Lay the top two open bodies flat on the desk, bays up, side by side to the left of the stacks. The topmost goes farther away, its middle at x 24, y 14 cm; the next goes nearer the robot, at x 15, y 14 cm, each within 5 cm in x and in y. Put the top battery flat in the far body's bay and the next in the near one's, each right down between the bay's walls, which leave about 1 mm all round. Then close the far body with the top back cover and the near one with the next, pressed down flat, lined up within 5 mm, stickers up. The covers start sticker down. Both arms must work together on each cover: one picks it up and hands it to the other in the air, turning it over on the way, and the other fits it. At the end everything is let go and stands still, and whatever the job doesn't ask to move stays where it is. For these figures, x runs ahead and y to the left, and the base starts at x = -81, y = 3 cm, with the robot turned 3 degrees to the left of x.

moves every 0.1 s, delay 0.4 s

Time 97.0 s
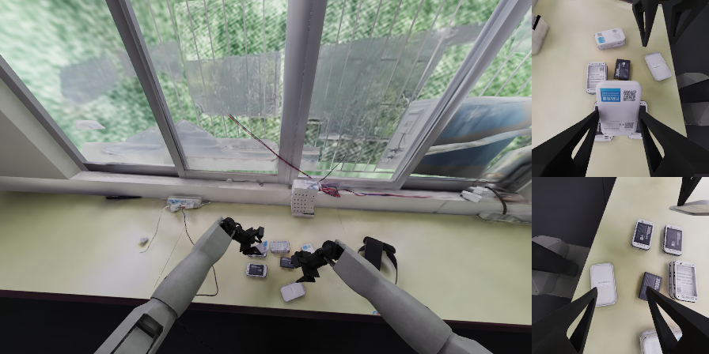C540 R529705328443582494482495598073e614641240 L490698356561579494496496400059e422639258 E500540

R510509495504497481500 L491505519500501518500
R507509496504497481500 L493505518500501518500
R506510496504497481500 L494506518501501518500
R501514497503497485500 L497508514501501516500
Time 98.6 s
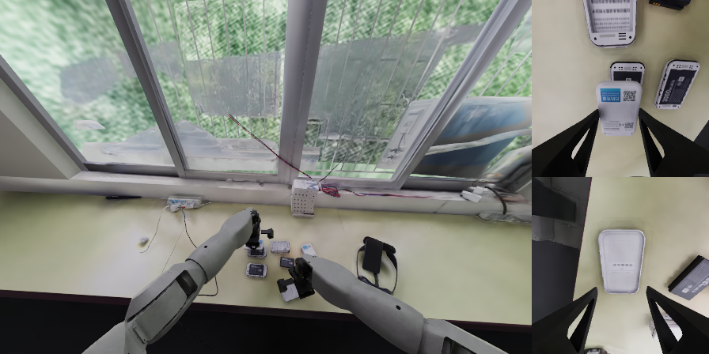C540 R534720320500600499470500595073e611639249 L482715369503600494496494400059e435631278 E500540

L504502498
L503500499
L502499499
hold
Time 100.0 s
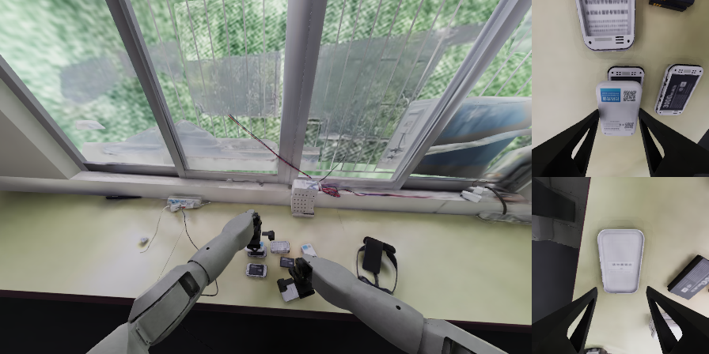C540 R534720321499600500470499596073e611640249 L483717368503600495496495400059e437633277 E500540

R497503495 L499504499
R499502497 L500502497
R499501497 L502501494
R499501497 L503500493
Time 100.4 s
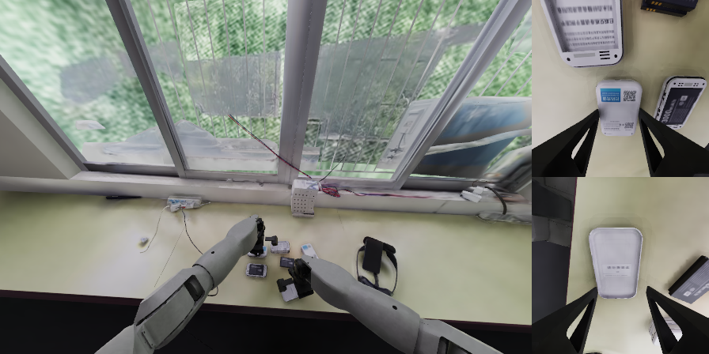C540 R534724321500600501471499596073e610640249 L486723364502600494495494400059e439634276 E500540

R499501497 L503501492
R498500497 L501500494499500500514
R499500498 L499500496499500500513
L498500498500499500509
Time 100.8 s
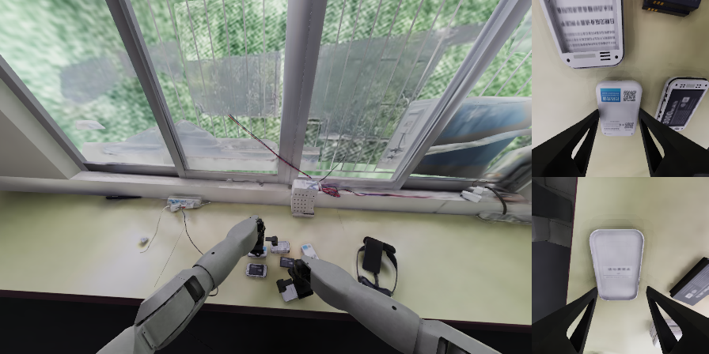C540 R534724321500600501471499596073e609641248 L487723364503600495494495400059e439634275 E500540

L497499500
L497499499
L498498500
L494490504503500501500
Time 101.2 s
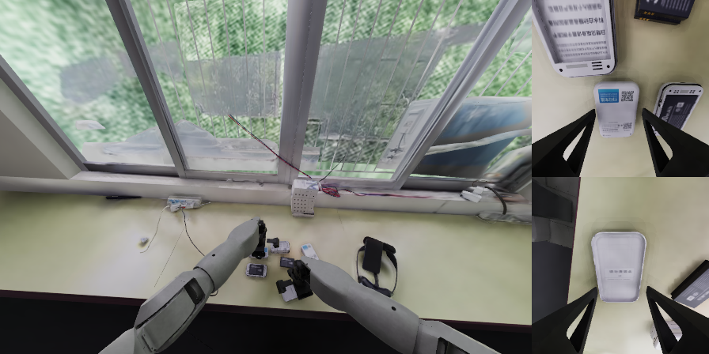C540 R533725320500600500471499596073e609641248 L489724362503600494494494400071e439635274 E500540

L491483508507500502500
L491488506506500502475
L493498502502500501475
L498505499500500500487
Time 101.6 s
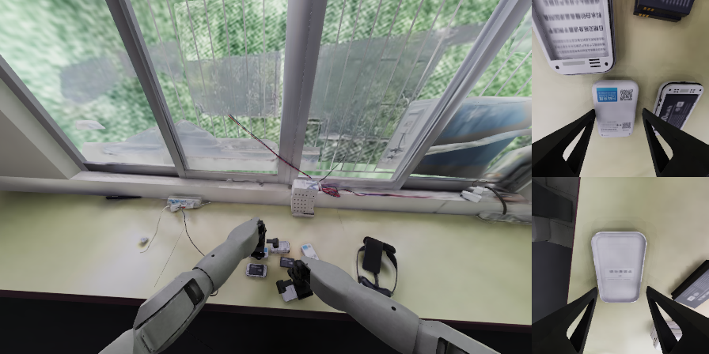C540 R533725320500600500471499596073e609641248 L488723362503600495495495400071e438635274 E500540

L501507499
L502507499
L504506499
L503502500
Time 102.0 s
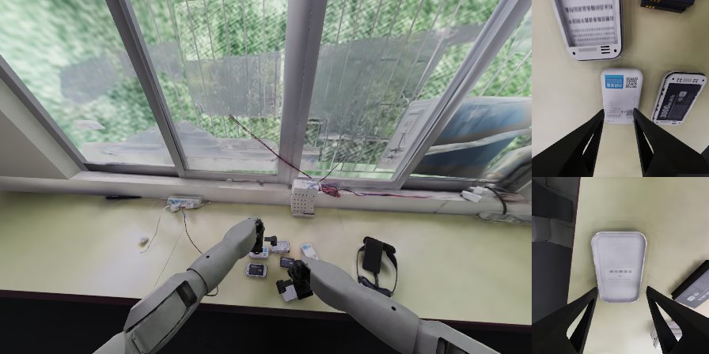C540 R533725320500600500471499596073e609641248 L484721364501600500495500400044e434635273 E500540

L503500500
L503497500
L502495500
L500491501500500500529
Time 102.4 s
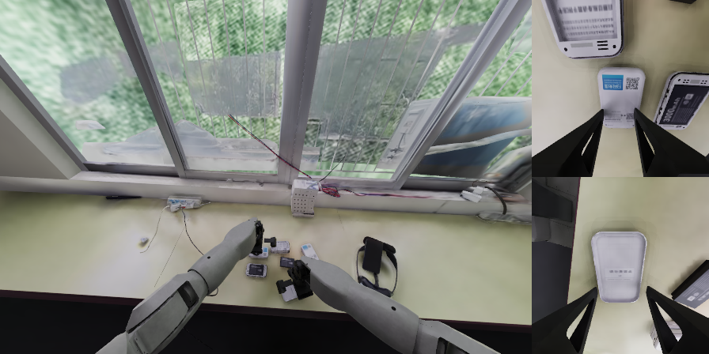C540 R533725320500600500471499596073e609641248 L484723364501600500496500400045e435635273 E500540

L499489503500500500529
L496490504500500501517
L495491504
L496491504
L497489506
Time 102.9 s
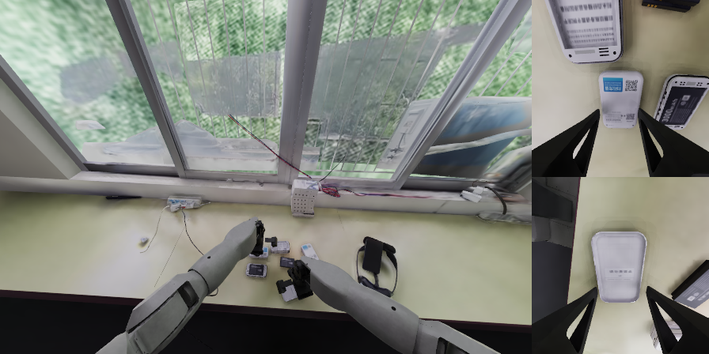C540 R533725320500600500471499596073e609641248 L486721364501600500495500400072e435635273 E500540

L497489506
L498492504
L499495503
L499496502
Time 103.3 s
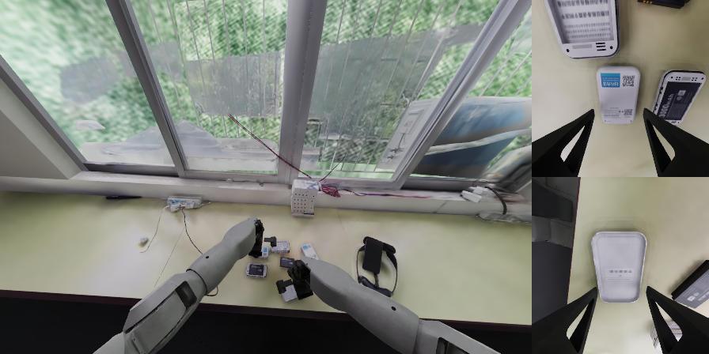C540 R533725320500600500471499596073e609641248 L484720364501600499495499400074e434635273 E500540

L500496501
L500496502
L499497502
L499497502
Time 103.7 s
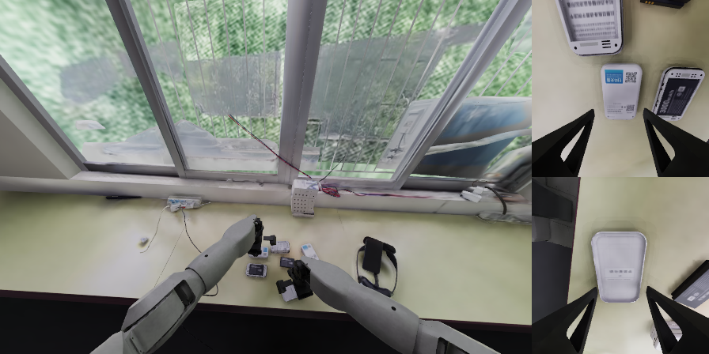C540 R533725320500600500471499596073e609641248 L484718364501600499495499400074e433634273 E500540

L500498501
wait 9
R499500498500499500500
R498501496
R498501496
R498500497
hold
R499498500
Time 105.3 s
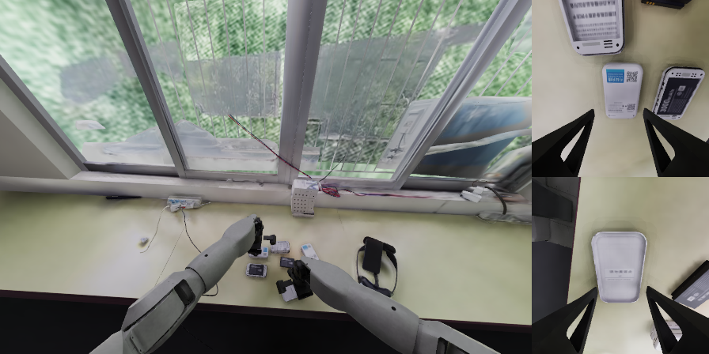C540 R533725320499600501470499595073e609641248 L484718365501600500495500400074e433634273 E500540

R499498500 L500498500
hold
hold
hold
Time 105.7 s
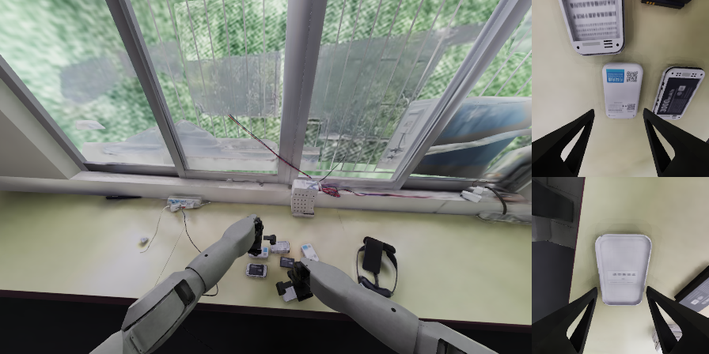C540 R533725319500600500470500595073e609641248 L484718365501600500495500400074e433634273 E500540

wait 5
R500499500500499500478
R500499500500499500478
R500498500500500500489
R500498500500500500493
R501498501500500500493
R500498501500500500493
hold
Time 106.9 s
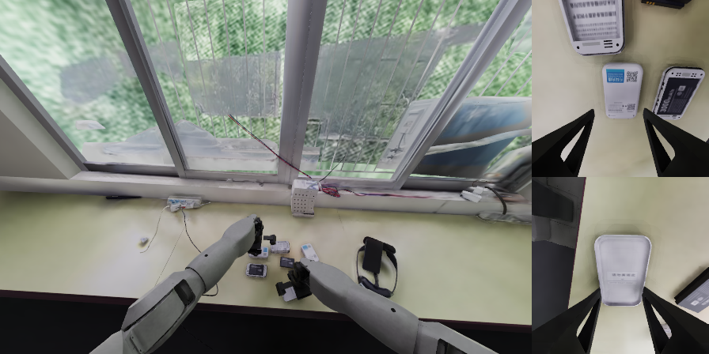C540 R533726319500600500469500595059e609641248 L484718365501600500495500400074e433634273 E500540

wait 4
R500495500 L502488496500500496500
R500490500 L505477493500500492500
R500481500499501505490 L504476491500499486500
R500473501498502511490 L501483488500499483500
R503474504497503516490 L501491482499500482500
R504481503497503517490 L502494479498500482500
R499486498496503517490 L505492481498500482500
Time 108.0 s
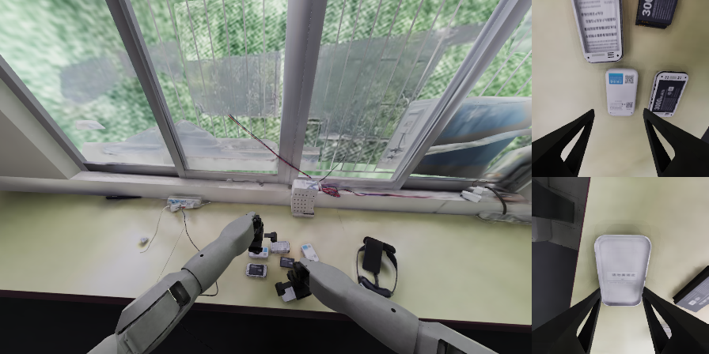C540 R531723318497600500469499595059e610641247 L487709365512599501495501400074e429635271 E500540

R496487498496503518490 L506489483499499482500
R494486501496503518490 L506489485500499482500
R494485505497503518490 L506489484500499481500
R493486507497503518490 L505491482499500481500
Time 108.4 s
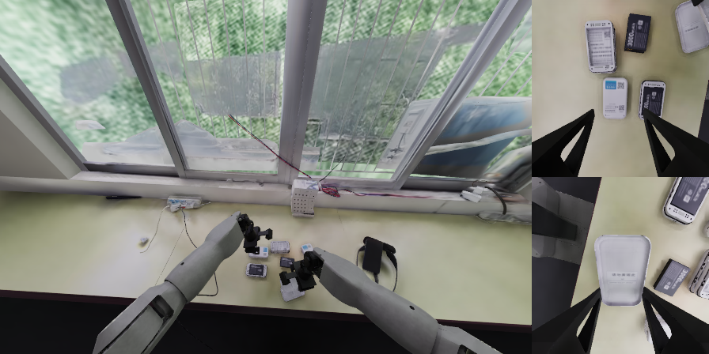C540 R531713322473596497474496596059e615640244 L488704359538592499496500400074e423637263 E500540

R493489507496504518490 L506491482499500482500
R492490507496504518490 L506490483499499482500
R489489507497503519490 L507488484499499481500
R489489507497503519490 L507488483499500481500
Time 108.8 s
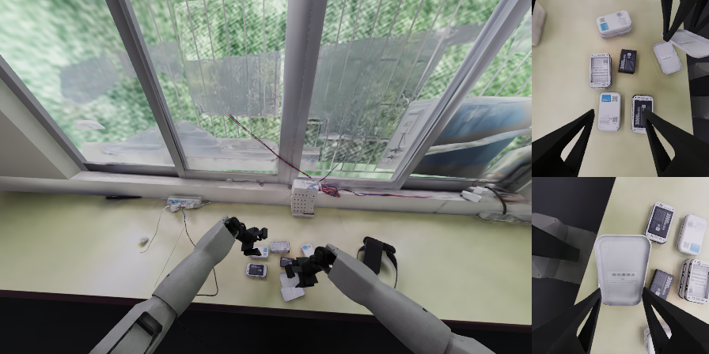C540 R527706324448585495479493597059e615641239 L491698355562578499497501400074e420640255 E500540

R490489509496504518490 L508489483499500482500
R490489509496504518490 L510489483498500481500
R489487509496503519490 L510488484498499481500
R489488508496503519490 L510489484498499481500
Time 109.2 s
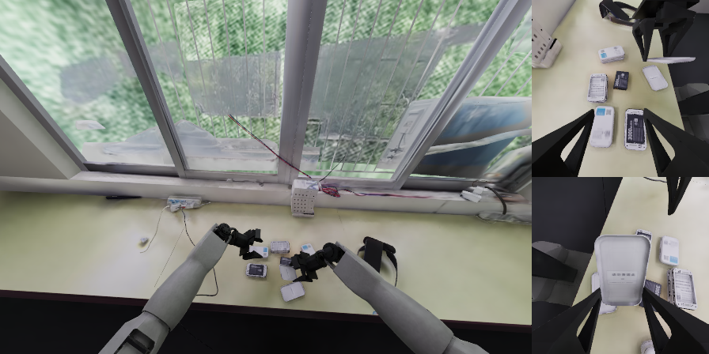C540 R523701328427568494485492599059e613642237 L493692350580559500498502400074e420643247 E500540

R489488509496503518490 L510489484499500481500
R488488508496503518490 L511490485499500481500
R488488509497503519490 L512489486499499481500
R487488509497504519490 L515492489498499482500
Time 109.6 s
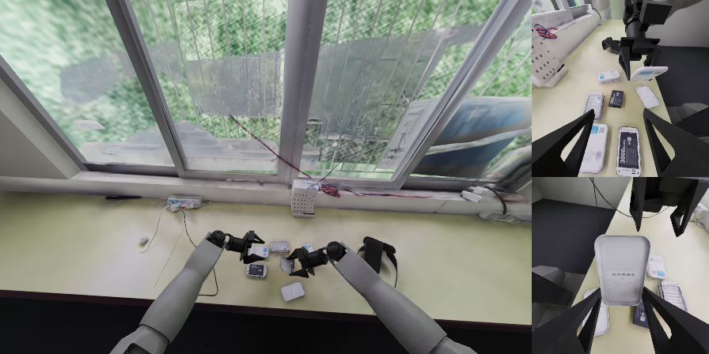C540 R520695333412546495492494599059e607645237 L496686345593536500499501400074e423646241 E500540

R487490507496503517490 L517496491498499484500
R490493503497502511490 L513498496499499490500
R491496503499501508490 L508499497499500495500
R492495504499502508490 L502499499
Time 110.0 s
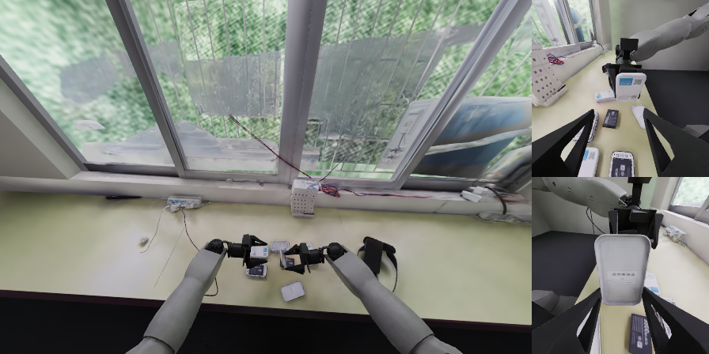C540 R515690337402522498497496600059e599648238 L500681340600510500500501400074e428649237 E500540

R494497503499502507490 L500500500
R492496501499501506490
R492495502499501506490 L501500500e495497501
R496497502499501504490 Le494497501
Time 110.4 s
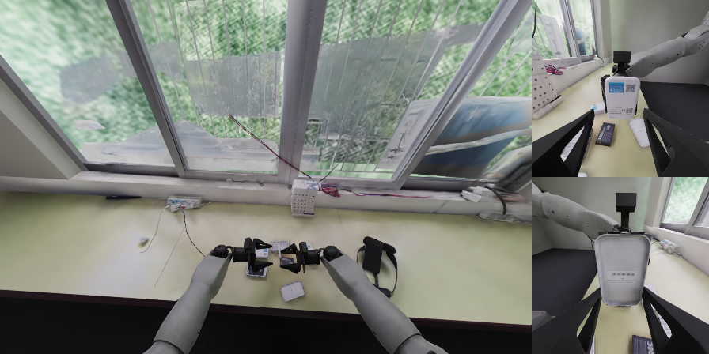C540 R512689337400508500500499600059e593650239 L504681339600500500500499400074e433651236 E500540

R499498501 L500500500
R501498501 L500499502
R502498501 L502498502
R502498501 L503499501
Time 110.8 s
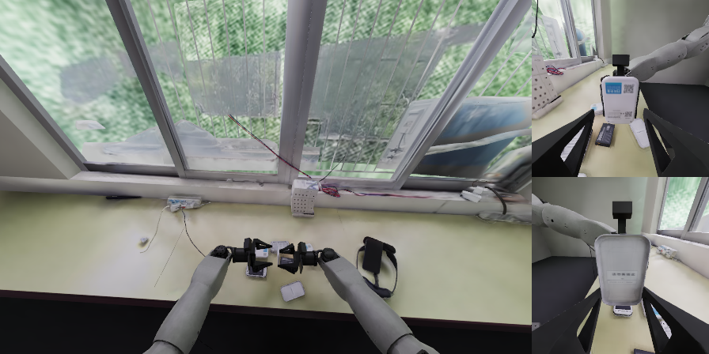C540 R508688338400501501501501600059e590650239 L505682337600499499499499400074e432651236 E500540

R502498501 L502498501
hold
hold
hold
